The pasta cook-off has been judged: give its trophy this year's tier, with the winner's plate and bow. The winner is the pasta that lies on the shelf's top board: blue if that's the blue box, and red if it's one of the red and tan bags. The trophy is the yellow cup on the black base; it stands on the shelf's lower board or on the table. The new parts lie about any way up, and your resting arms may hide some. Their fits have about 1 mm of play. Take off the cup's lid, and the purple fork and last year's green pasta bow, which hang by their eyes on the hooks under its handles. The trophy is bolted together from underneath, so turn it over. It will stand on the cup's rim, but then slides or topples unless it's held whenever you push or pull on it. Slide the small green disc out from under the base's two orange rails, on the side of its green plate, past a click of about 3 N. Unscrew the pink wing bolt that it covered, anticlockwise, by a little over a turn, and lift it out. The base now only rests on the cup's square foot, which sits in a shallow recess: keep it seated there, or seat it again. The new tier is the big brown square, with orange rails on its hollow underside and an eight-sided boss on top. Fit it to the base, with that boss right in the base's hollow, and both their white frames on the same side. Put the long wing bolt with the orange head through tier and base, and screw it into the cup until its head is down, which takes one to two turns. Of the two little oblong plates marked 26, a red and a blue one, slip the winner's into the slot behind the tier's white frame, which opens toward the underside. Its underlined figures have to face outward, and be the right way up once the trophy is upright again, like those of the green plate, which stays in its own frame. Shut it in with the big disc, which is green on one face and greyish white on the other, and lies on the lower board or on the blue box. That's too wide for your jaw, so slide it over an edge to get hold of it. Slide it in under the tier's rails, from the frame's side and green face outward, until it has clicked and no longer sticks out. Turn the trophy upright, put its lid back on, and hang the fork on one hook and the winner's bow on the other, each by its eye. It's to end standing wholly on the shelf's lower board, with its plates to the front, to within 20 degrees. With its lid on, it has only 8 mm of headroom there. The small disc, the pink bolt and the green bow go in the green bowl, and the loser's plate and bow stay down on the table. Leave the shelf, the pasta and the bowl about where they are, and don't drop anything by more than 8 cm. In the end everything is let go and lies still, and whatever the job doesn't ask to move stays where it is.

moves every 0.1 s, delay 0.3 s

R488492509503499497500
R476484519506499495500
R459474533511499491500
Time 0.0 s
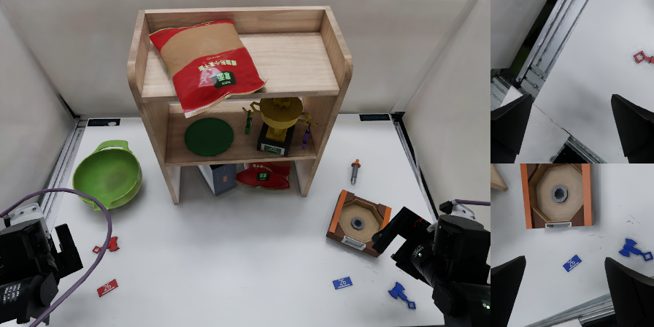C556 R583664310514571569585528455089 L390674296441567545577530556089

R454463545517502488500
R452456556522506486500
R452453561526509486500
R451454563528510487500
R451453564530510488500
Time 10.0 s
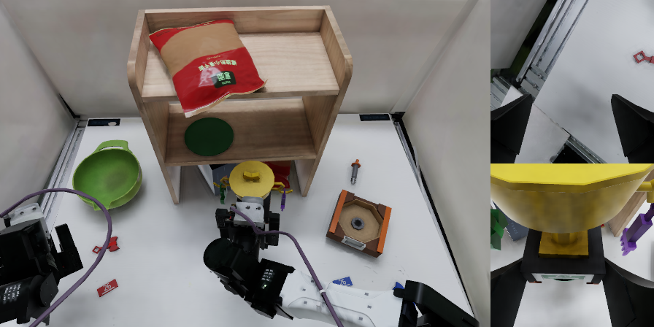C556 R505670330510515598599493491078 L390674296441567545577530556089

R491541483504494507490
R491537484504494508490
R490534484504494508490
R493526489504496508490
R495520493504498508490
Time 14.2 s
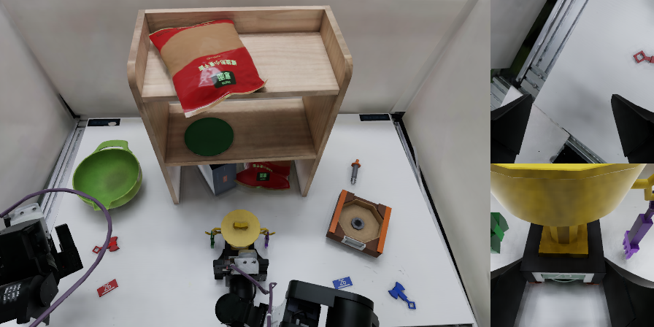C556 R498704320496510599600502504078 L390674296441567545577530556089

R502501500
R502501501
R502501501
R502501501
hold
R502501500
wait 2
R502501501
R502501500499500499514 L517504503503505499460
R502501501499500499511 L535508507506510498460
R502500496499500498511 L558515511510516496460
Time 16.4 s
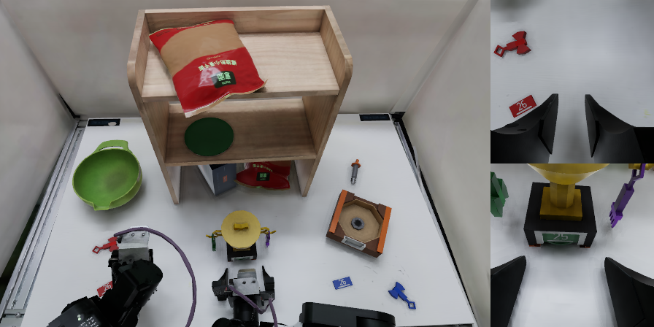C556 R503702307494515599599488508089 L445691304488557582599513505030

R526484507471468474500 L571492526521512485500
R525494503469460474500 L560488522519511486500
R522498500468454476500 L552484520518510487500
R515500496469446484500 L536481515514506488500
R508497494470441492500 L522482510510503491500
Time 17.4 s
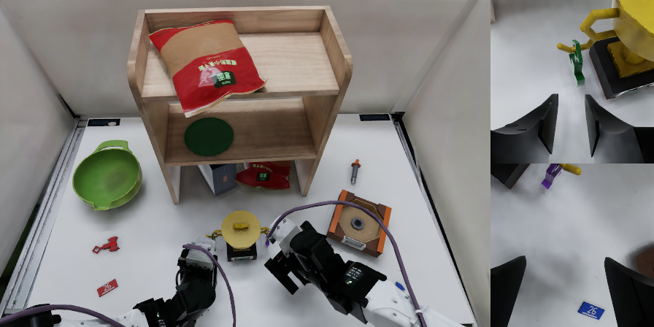C556 R534696312462580547563484576089 L478697313517534593598500482030

R461470532515447560500 L499498501
R459470540522457559500 L498499501
R459470545527467556500 L498500501
R465465541529477544500
R473459533529485532500
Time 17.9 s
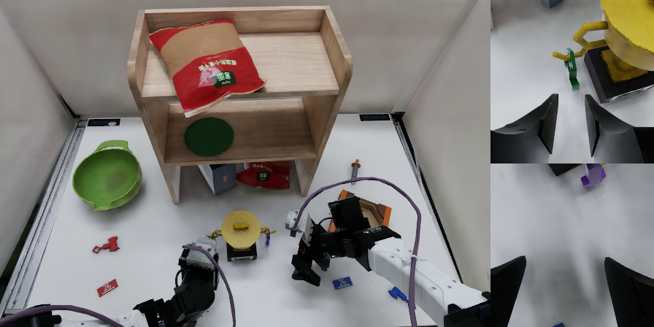C556 R532701313421562504521521596089 L479695314518531593598499481030

R480455528527489523500
R486460524523492517500
R489465520519493514500
R490467520518494513500
R492470518516495511500
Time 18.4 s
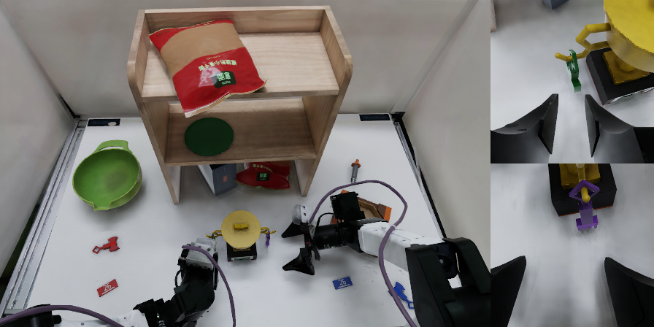C556 R526701318407537497503515599089 L479695314518531594598499482030

R494477512512496509500
R496484506507498506500
R497490501504498504500
R499494500
R500499498
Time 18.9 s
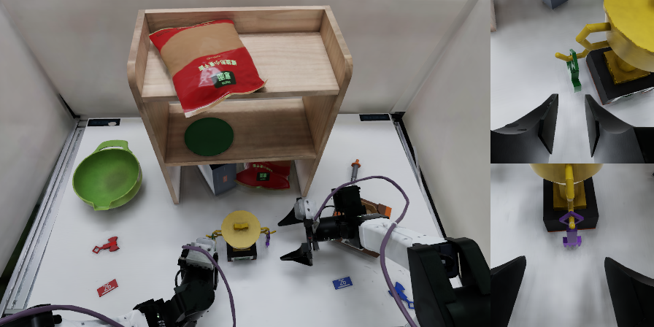C556 R523695323404528497498501600089 L479695314518531594598499482030

R500502498
R501503499
R501503499
R501503499
R501503499
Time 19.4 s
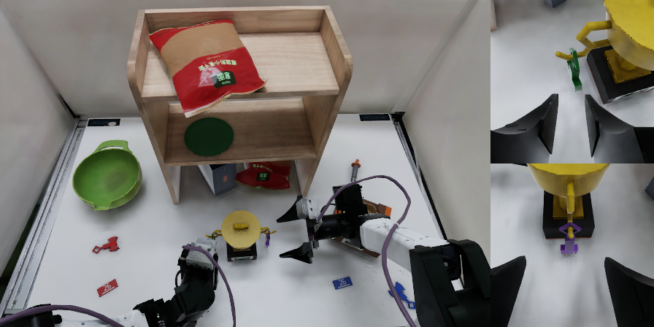C556 R523692323403525497496498600089 L479695314517531593598500482030

R501502499
R501502500
R501502500
hold
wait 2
R500501501500501499460 L502499497500498499500
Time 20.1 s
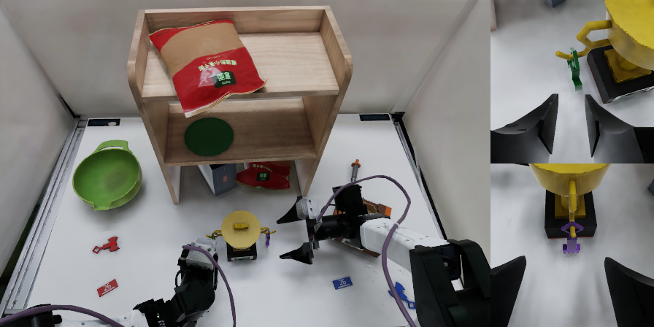C556 R523693323403525496496500600089 L479695314517531593598500482030

R500501501500501499460 L503499494499496499500
R500501501500501499460 L503498491499493499500
R500501501500501500479 L503496492499491499500
R503498505501497500484 L500495496500492499500
R505496508501492500493 L497497499500493499500
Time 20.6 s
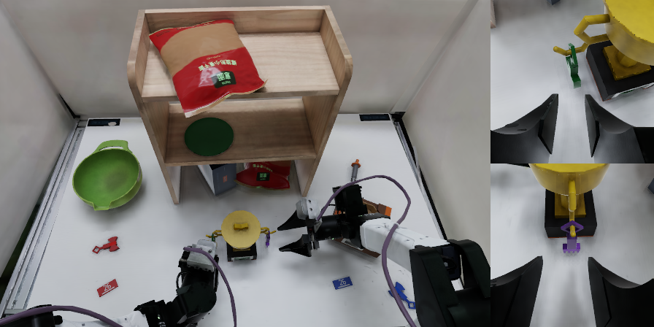C556 R523693323404526497497500600046 L480696312517532593598501482030

R505497507501493500500 L496502509501495500500
R503504498498494501500 L499504518501496499500
R494512483493495502500 L502503521501497499500
R486512483493496502500 L505498521502498497500
R482512486494497503500 L509492517503501495500
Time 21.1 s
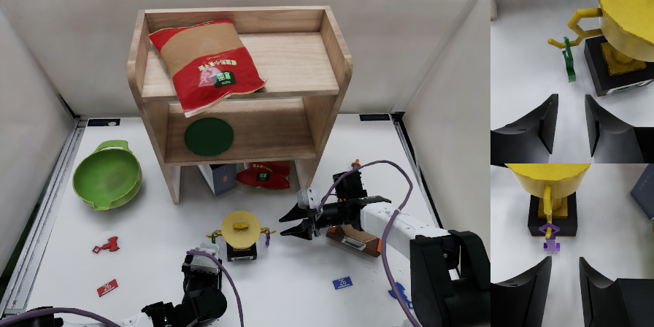C556 R524690329404528496493493600030 L480697311511534593599502487030

R481513487494498503500 L511492515503502495500
R483510490495498502500 L509493515502501496500
R485507494497499502500 L508494514502501497500
R489506495497499501500 L508493511502501496500
R490508493497499501500 L507493508502501496500
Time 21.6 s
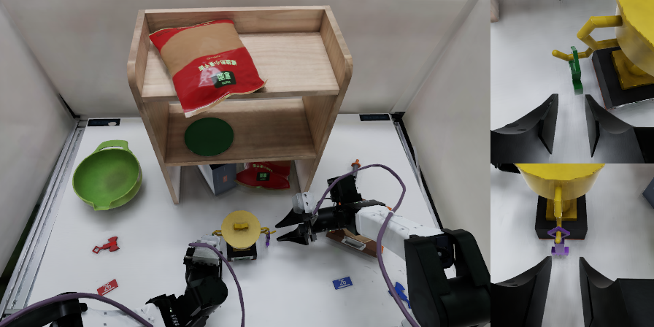C556 R521692326404527493492497600030 L479700316509534594599502490030

R490509493497499500500 L506493506502501497500
R489510492497499500500 L506493506502501497500
R491511492497499500500 L505493506502501497500
R494510493497499500500 L505493505501501497500
R497510494497499499500 L504494505
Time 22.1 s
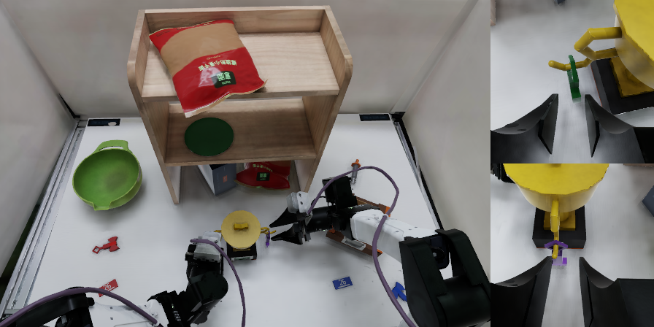C556 R517692326404526493491496600030 L480699318509533594599501490030

R498510493496499499500 L504495503
R498510493496499499500 L502497501
R498510492496499499500 L501498500
R498510493496499499500
R499509494497500499500
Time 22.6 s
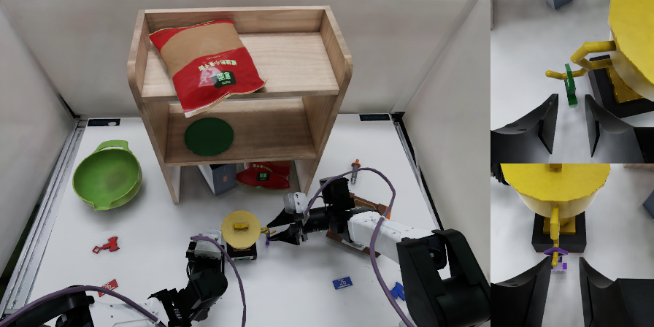C556 R516692326404525493491496600030 L481698319511533594599499489030

R500506496
R500503499
R500499501
R500498502
hold
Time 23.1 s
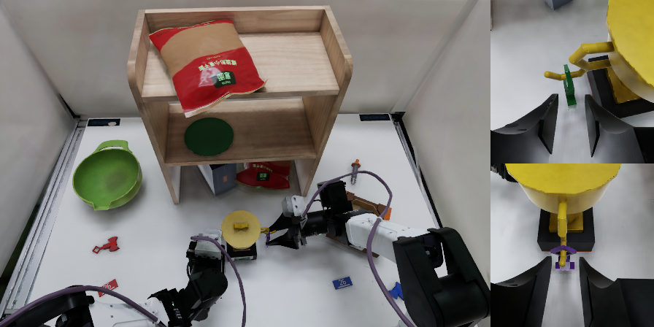C556 R516695324404526491491500600030 L481698319511533594599499489030

hold
hold
hold
hold
hold
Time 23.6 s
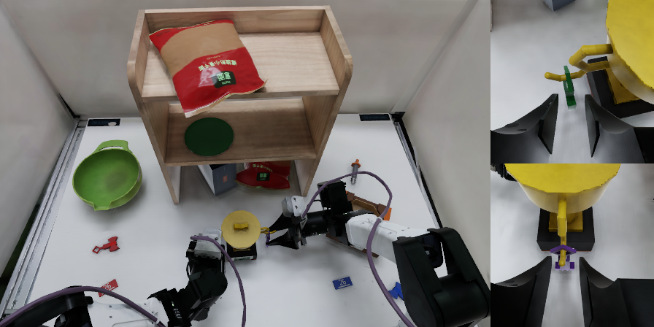C556 R516695324404526492491499600030 L481698319511532594599499489030

R500499501500499501470 L499501500500500501470
R500499500500499501470 L499501500500500501470
R499499500500499500481 L499501500500500501480
R499499500500499500489 L499501500500500501492
R499499500500499500489 L499501499500500501492
R500499501500500500489 L499501500500500501492
hold
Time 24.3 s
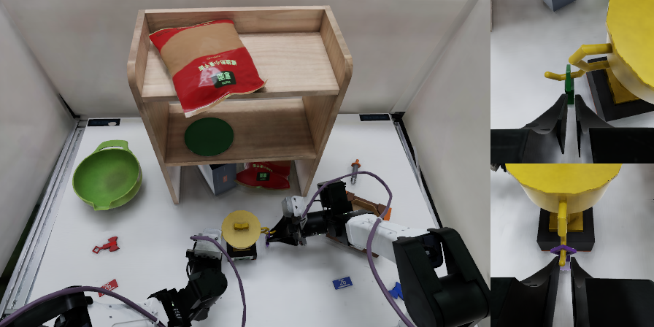C556 R516695324404526492491499600011 L481698319511532594599499489008

hold
hold
hold
R501499501500500495490 L497500500502500506492
R503499500500500489490 L495498500503500512492
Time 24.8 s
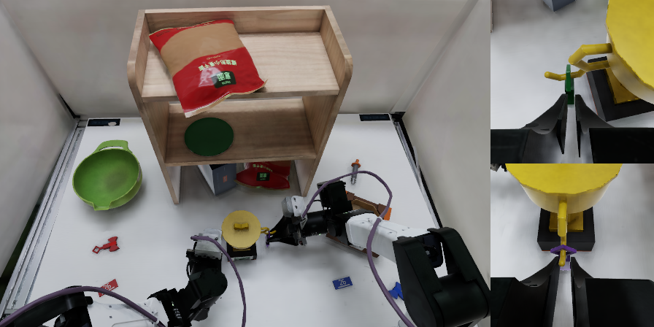C556 R516695324404526491491499600011 L481698319511532594599499488008

R506500500500500484490 L493498501504500517492
R508502498500501480490 L492497501504499520492
R511503496501501479490 L490498501504497522492
R513502496502501477490 L489500499503496524492
R515501497503502477490 L487500499503495524492
R516499498503502476490 L486500499502495524492
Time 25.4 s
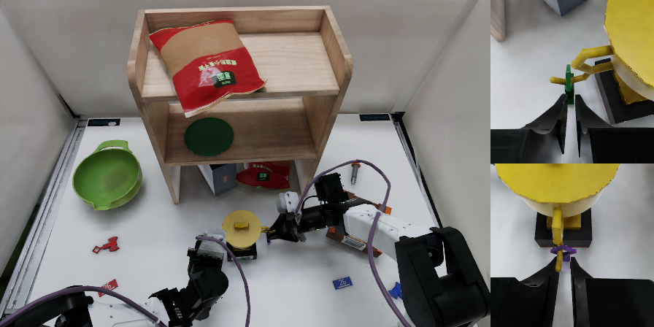C556 R516694326408537490490501599011 L480697320507530595599512488008

R514499498503502482490 L488500499502496518492
R512499499503502487490 L491500499501496512492
R512495499503501490490 L491498498501497509492
R513491499503501490490 L491496498501498509492
R514488499503501490490 L489494498501498510492
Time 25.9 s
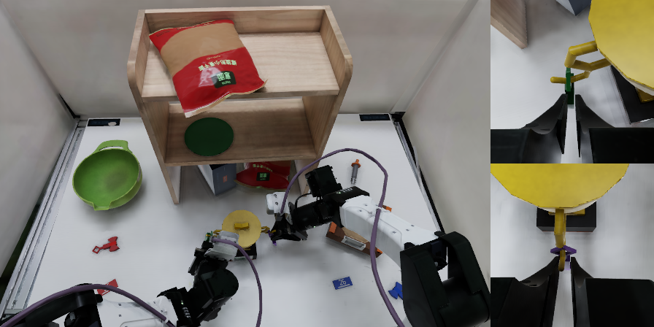C556 R518695325419557490490502599011 L477696320498529596593536491008

R515485499503501490490 L488491498501498509492
R516481499503501493490 L487488498502499507492
R516478500504501495490 L487486498502499506492
R517477500503501497490 L487487498501500504492
R517477500503501498490 L486491497500500504492
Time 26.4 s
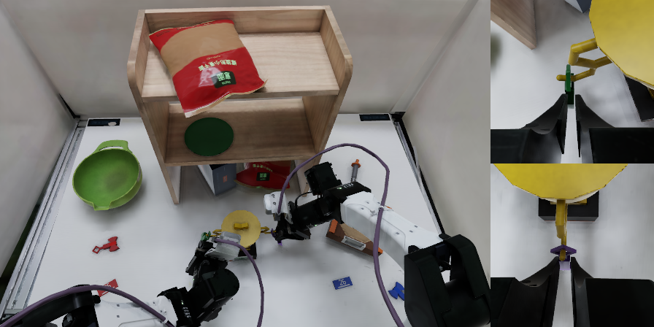C556 R521693325424565490490503599011 L475694320495529596590543492008

R515478500503501499490 L486494497500500503492
R512481499503500499490 L487500497499500503492
R509485498 L487504496498501504492
R507488499 L487504496498502505492
R506490499 L488502496498503504492
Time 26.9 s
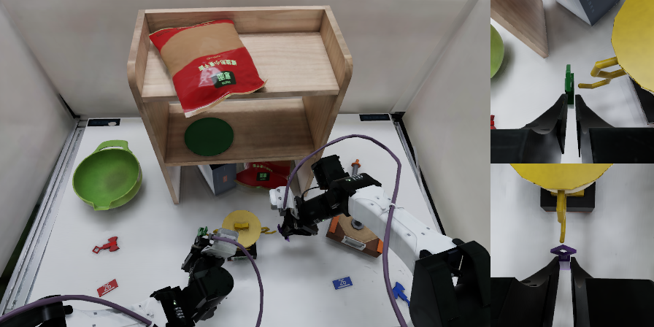C556 R525688325426566491491503600011 L473687320496525597590543492008

R505491500503501500490 L488500496498503503492
R505491501503501500490 L490502496498503503492
R505491501504501500490 L491505496497502503492
R504491501503501500490 L493509496497502504492
R503494500 L494511496497502504492
